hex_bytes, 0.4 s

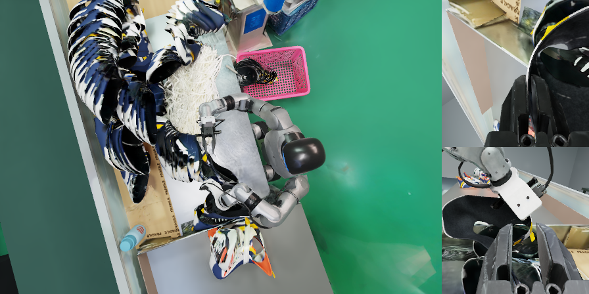R -49 1049 24, 11 -19 -98, -99 -11 -9, 21. L -55 1118 -227, -52 72 -46, 67 68 31, 5. Camera 1322, 0 100 4, 100 0 0

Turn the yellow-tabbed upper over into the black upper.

7F47EB8098057E57E4BE57D382F8407EC7E681BFFF
